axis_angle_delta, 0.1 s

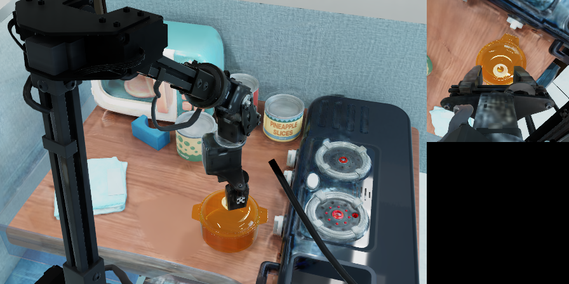R 270 -57 86, 3 0 -100, -84 -54 -2, 46. Camera -206 -194 626, 70 24 -68, 32 -95 0

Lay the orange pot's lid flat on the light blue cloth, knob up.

position: -0.1 0.0 -1.7; rotation: -0.28 0.80 0.53 0.9; gripper: 4.6
